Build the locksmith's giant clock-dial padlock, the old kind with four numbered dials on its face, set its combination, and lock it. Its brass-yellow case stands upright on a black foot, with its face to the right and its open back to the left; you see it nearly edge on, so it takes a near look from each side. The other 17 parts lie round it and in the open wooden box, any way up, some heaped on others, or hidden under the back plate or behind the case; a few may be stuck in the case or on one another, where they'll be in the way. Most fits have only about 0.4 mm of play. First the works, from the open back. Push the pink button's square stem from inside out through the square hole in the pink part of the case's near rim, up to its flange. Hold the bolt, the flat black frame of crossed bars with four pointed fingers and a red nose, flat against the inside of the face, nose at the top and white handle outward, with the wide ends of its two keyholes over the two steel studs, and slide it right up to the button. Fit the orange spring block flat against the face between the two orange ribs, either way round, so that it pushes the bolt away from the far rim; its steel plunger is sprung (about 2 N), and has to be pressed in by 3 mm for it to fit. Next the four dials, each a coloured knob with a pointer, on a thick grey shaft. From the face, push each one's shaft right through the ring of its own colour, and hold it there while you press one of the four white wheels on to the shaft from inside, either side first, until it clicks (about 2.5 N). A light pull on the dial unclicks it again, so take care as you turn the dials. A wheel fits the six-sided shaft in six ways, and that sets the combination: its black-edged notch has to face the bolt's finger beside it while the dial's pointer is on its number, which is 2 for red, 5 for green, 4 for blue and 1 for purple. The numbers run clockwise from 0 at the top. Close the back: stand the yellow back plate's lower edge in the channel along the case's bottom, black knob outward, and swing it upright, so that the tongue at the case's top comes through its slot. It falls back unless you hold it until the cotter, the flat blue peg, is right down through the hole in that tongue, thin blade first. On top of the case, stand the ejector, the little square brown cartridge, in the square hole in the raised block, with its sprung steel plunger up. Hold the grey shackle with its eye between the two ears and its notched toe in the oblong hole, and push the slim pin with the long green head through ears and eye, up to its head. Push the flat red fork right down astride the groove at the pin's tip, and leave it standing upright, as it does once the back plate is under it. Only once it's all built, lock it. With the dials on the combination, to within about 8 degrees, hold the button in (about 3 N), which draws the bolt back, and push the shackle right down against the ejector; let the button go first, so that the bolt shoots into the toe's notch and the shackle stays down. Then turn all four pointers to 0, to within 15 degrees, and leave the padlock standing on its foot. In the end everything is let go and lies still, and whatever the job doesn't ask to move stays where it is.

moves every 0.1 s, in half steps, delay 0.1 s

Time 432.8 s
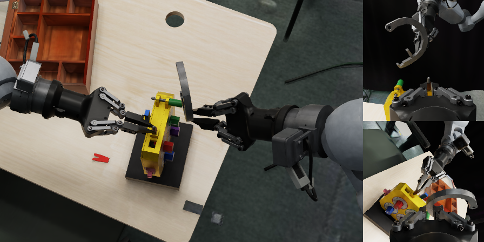C567 R504694331423554535484431571013e610682235 L491706328594526479479499402008e378626289

L500508502
L500508502
L498512502e500512500
L500500500
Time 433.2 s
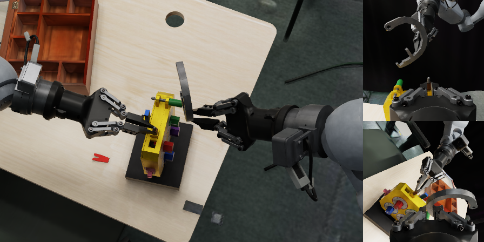C567 R504694331423554535484431571013e610682235 L491707328595525479478500402008e378626290

L500500500500500500492
hold
hold
hold
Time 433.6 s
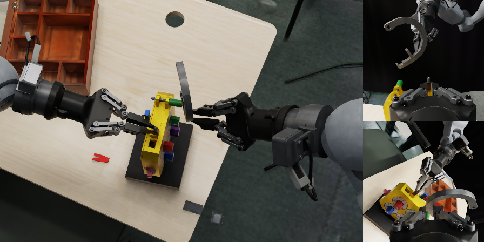C567 R504694331423554535484431571013e610682235 L491707328595525479478500402008e378627289

hold
L498500502
L496498504
L494498504
L494498504498498500492
L496500502
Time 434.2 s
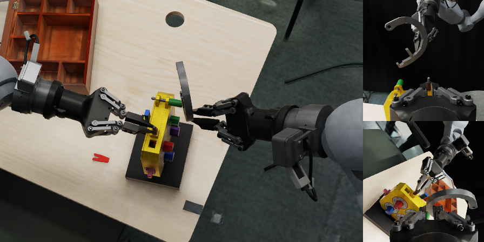C567 R504694331423554535484431571013e610682235 L491707328595525479478499402008e378627289

hold
L500502502
L500504502
L500506500e496510496
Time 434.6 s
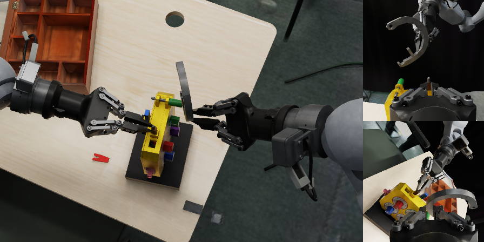C567 R504694331423554535484431571013e610682235 L490707329595525479479499402008e378628289

L500506500e496510494
L500506500
L500508500
L500510500
